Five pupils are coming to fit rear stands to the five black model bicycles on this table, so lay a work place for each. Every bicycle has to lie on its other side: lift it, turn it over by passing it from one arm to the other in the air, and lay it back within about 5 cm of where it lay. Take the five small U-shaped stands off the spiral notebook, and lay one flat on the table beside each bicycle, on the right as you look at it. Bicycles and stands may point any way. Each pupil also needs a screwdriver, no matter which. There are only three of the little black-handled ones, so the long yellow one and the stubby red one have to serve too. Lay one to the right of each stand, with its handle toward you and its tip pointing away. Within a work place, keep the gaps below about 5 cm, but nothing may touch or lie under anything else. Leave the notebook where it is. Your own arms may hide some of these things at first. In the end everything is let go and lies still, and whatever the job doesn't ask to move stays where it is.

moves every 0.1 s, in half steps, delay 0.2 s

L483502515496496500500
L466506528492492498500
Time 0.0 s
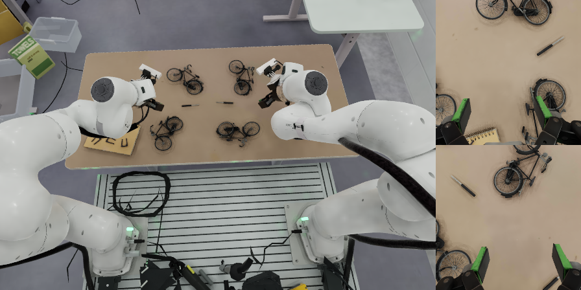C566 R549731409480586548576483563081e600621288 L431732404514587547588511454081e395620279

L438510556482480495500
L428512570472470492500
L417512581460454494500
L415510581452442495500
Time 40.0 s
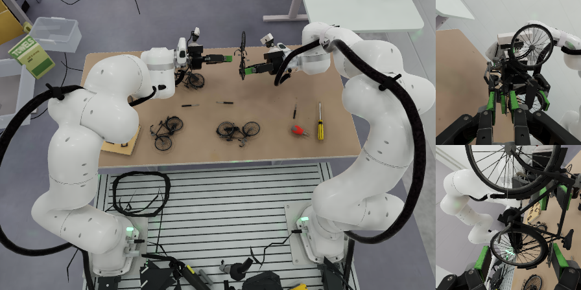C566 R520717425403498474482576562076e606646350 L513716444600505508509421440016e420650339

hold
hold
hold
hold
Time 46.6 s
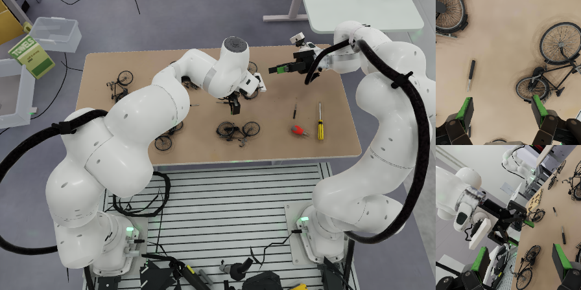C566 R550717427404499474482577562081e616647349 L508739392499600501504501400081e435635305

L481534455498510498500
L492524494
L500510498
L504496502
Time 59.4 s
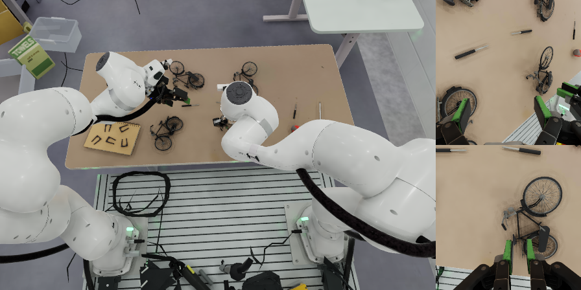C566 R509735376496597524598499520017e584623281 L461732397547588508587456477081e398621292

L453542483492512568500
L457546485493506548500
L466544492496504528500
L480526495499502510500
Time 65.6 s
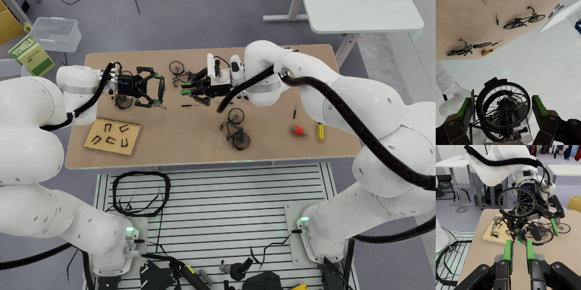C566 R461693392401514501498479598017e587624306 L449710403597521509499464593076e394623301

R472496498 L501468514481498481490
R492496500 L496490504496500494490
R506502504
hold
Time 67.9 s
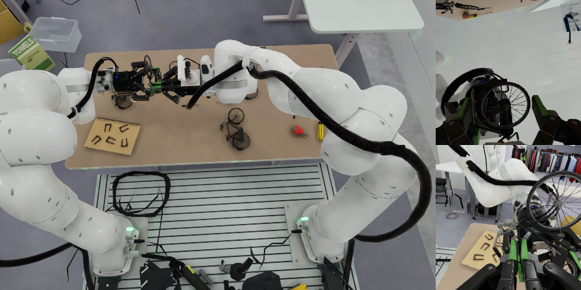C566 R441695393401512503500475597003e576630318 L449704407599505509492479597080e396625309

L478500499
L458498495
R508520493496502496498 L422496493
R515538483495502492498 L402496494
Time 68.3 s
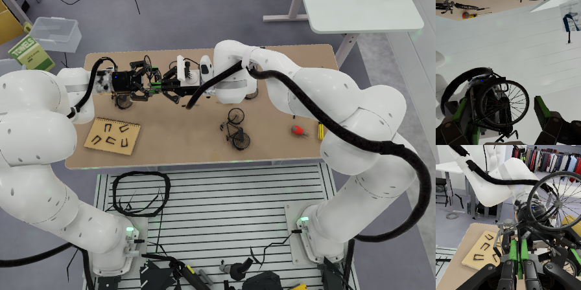C566 R441695394401513503500475597003e576630318 L445704406599505510492479597081e395625309

R510576471484508467498 L396494502
R498596466473514448498 L403494508
R486584465472516440498 L433494516
R487540481484512465498 L471500510
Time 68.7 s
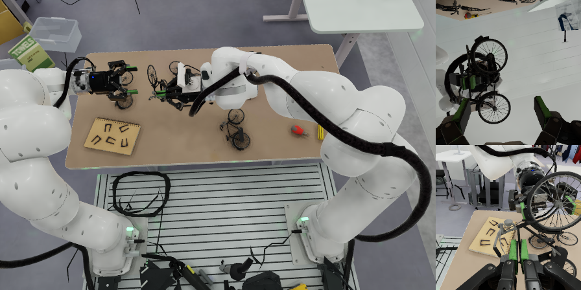C566 R443712388409540507503489599003e574630316 L423701407599505510491479597081e392627312

R502534498486510471498 L481500511
R504532496486510473498 L488500507
R499538488486512467498 L488500505
R493528486488516469498
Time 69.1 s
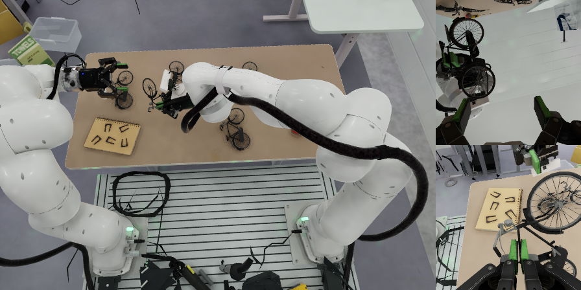C566 R443720386419559508508498600003e570631315 L419701409599505509492479597081e391628315

R499532490486514469498 L500504500
R502536492486516465497 L498504500
R499540490486516463497
R499540490490520463497
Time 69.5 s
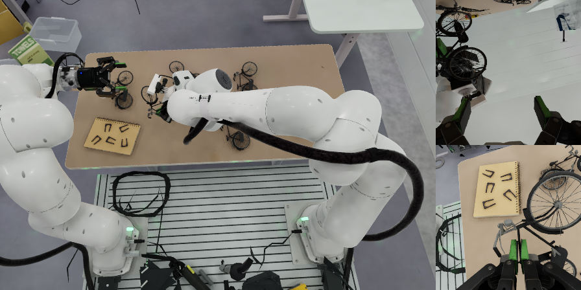C566 R441727383437577510521505598003e564633314 L419701409599505509492479597081e391628316

R499554488489524457497
R500542494492520467497
R498556494494520466497
R502576492492524461497
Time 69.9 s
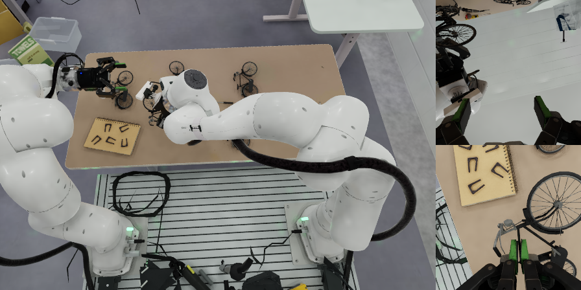C566 R441736380459591511535504594003e557637312 L419701409599505509492479597081e391628316

R499580490496518468497
R490554499499508488497
R508530506
R508522502
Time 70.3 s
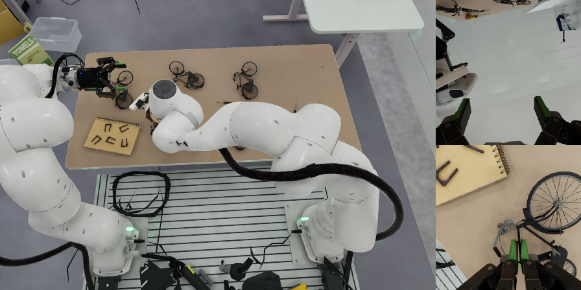C566 R440751379479597512546499589003e548644312 L419701409599505509492479597081e391628316

R498514496500500500514
R498508496500500500513
R502500498498502500513
R504500500
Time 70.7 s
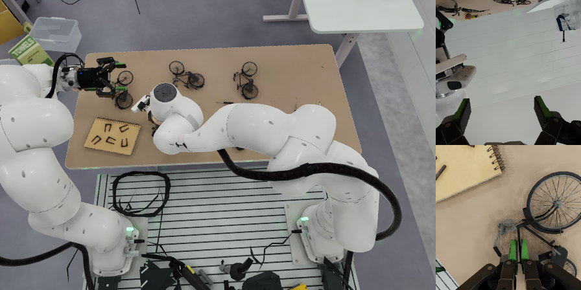C566 R440753379479597512546499589015e546646313 L419701409599505509492479597081e391628316

R504500498
R504500498
hold
hold
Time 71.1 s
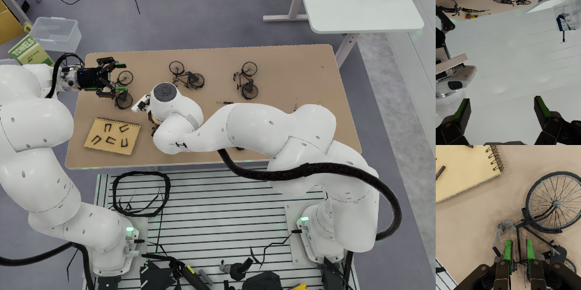C566 R441753379479597512547499588017e546645313 L419701409599505509492479597081e391628316

hold
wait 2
R502488498 L485518491511502513460
R506474496 L469536480520502525460
R508454496 L452548469533508546460
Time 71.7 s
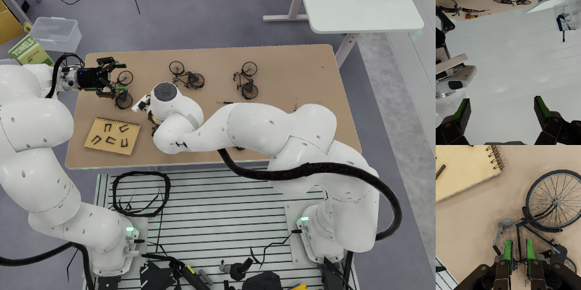C566 R441752379479597511547500588017e548644312 L417704408599511509495473596075e391627313

R510446497 L446554463546514561468
R537444516500496496500 L454548467550522567477
R564446532500492494500 L466544468546526565485
R597464552501488490500 L470542474542532565494
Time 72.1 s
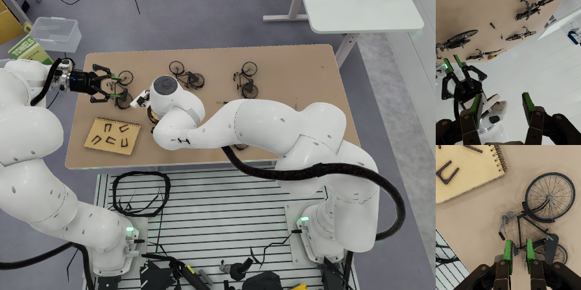C566 R446740380480597510545500589017e554639312 L405715402586551507525446580041e388624301

R609482557499484488500 L469540476538536564500
R612504561497478486500 L467540476532544564500
R608506565497474486500 L465540476528548566500
R608506563495474486500 L462542474522550563500
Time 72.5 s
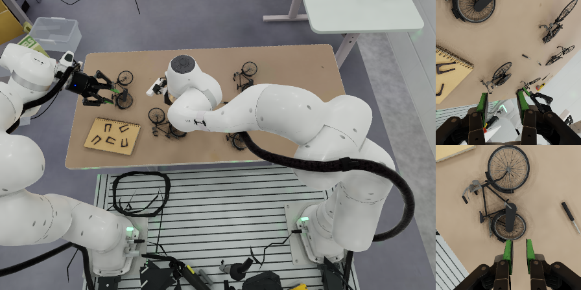C566 R466737391486599507534498594017e562635314 L399723398559581505567448554038e387621288

R606508561495474486500 L458546471518552563500
R608510563497478486500 L446560465510552561500
R608512563497480488500 L440570462504552558500
R601516558496484492500 L454564469500532534500
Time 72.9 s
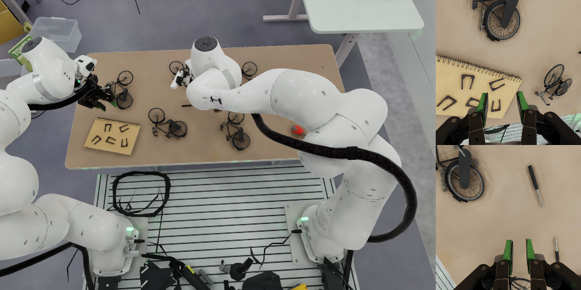C566 R490739405496600502515499599017e567633319 L389733392516599501598484514038e387621282

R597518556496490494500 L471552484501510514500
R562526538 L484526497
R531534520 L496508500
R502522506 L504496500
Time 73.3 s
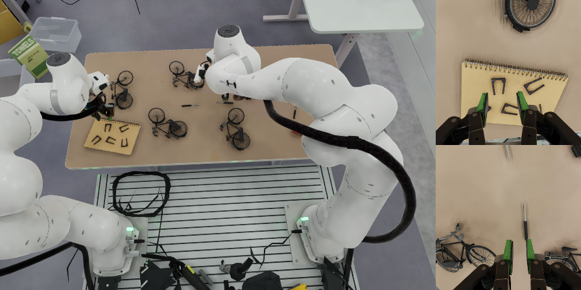C566 R510743416501600499507501600017e570634322 L382744388499600500600501498038e388621282

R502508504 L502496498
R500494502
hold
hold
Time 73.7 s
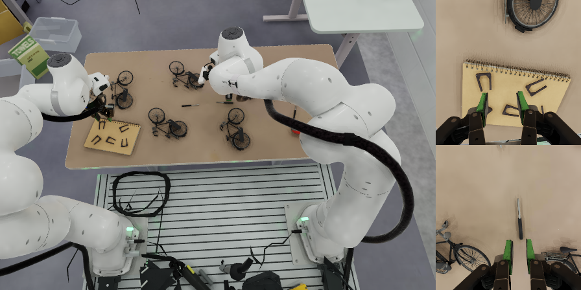C566 R510745416500600500507500600017e570634324 L382743388499600500600501499038e388621283

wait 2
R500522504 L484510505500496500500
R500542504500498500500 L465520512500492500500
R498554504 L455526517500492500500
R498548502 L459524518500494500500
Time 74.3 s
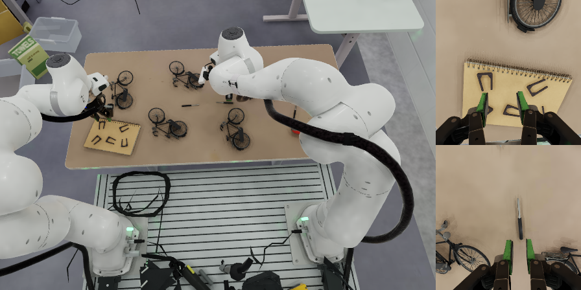C566 R510749417501600499506501600017e569635324 L379745388500600500600500502038e389621284

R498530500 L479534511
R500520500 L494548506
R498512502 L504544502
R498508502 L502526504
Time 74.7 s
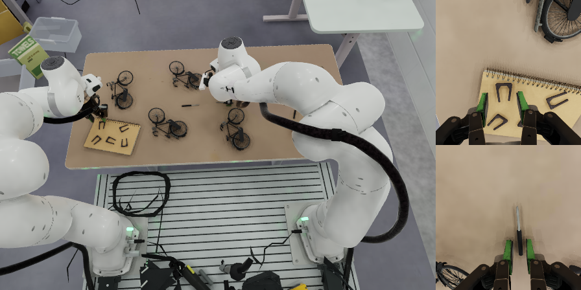C566 R510757417501600499506501600017e566638327 L373752390499600500600501505038e389621291

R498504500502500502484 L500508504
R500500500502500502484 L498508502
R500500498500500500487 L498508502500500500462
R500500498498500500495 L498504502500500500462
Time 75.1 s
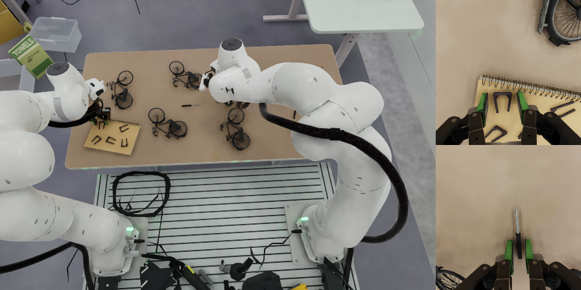C566 R510758417500600500506500600006e566638327 L374756390499600500600501505038e390622294

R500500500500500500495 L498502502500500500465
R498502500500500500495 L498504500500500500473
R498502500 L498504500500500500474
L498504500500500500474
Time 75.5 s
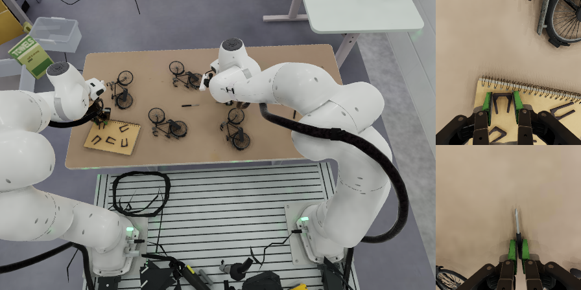C566 R510758417500600500506500600005e566638327 L374755391500600501600500505026e390622294

L498504500500500500474
L498504500
L498504500
L498504500
R500476500 L498480500
R500450500 L500454502
R484424471500528500495 L528434532500516500490
R469418442500554500495 L557434558498534500490
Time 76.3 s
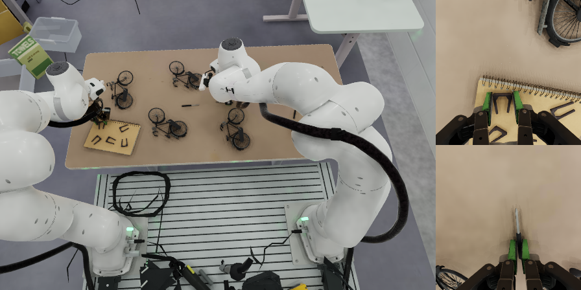C566 R509754417500600500506500600005e567636325 L374752391500600501600500505026e391622294

R455450423500574498495 L585466583498560500490
R456478429500582500495 L588486594498578500490
R478498461502554498495 L549496557498544498490
R476496460502556500495 L543494551498548500490
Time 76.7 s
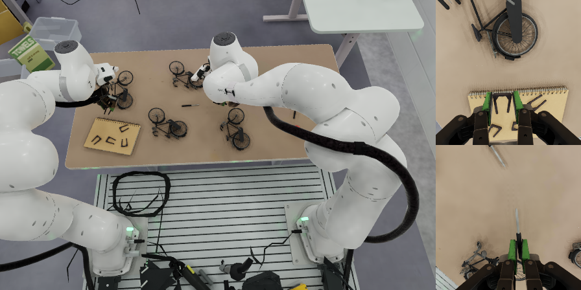C566 R501743404500600499555501583005e570632318 L389743406499600501593501462026e394622297

R473494450500580500495 L556494562500582498490
R477496458500550500495 L555498551500552498490
R471504450502552500495 L556514560498542500490
R467510444502578500495 L562512574500566500490
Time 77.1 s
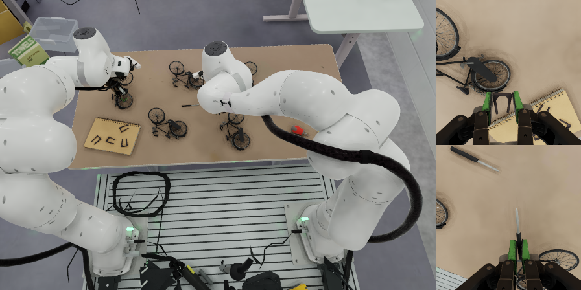C566 R495743394501600499584500554005e570631314 L400744418500600500571500429026e399626309

R469508446502554500495 L558506560500542498490
R471524456502536500495 L540528541498520498490
R482542467500540502495 L524534532500522498490
R484552473500524502495 L528540530500514498490
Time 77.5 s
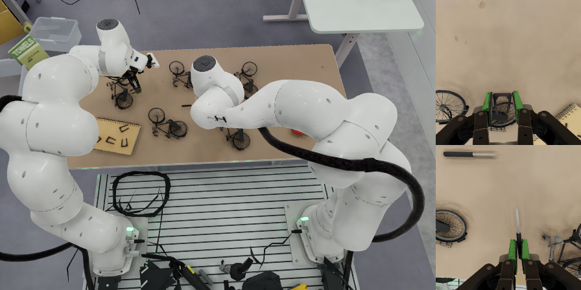C566 R489746385501600500599499514005e568631312 L409748428499600500544500410026e405631320

R487544485 L521548517
R500526504 L500528504
R502520502 L498514500
R496512496500500500514 L504508500502502500514
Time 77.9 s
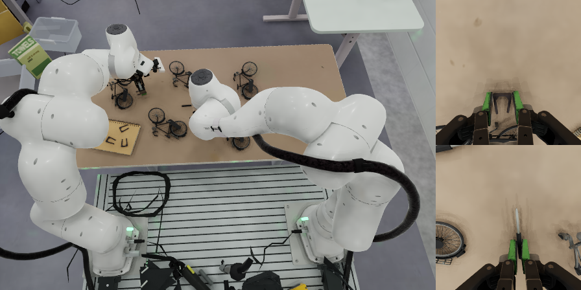C566 R487756382501600500600499503006e564633312 L412757432500600500539500408026e407635326

R498506498500500500511 L508508502502502500510
R500498502500500502510 L504500502500500500510
hold
L502496502
